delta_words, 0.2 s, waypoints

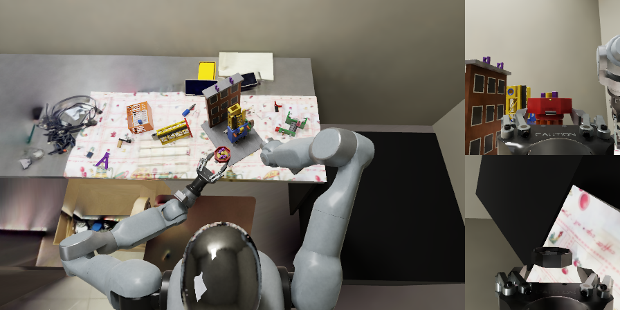R 329 1152 558, 61 70 37, -61 71 -36, 81. L -44 1067 499, 63 -23 74, 76 1 -65, 65. Camera 1221, 0 90 43, 100 0 0

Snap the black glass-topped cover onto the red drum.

R right 15 down 15 away 4 tipnear 1 cw 1 open 1 L right 0 close 41
